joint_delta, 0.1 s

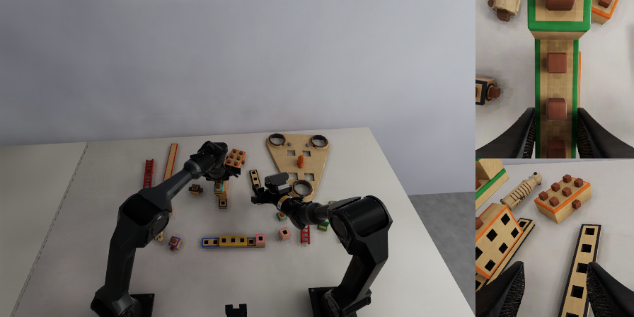R joints 21 106 -33 -15 -39 21, 387 -117 98, 75 48 -45, 41 -88 -25, 50. L joints -36 127 -107 8 64 -37, 419 39 117, 27 -1 -96, -4 -100 0, 31. Camera -96 -35 887, 62 0 -79, -3 -100 -3

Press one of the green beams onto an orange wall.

R532523522480404541499 L497493495494506505469
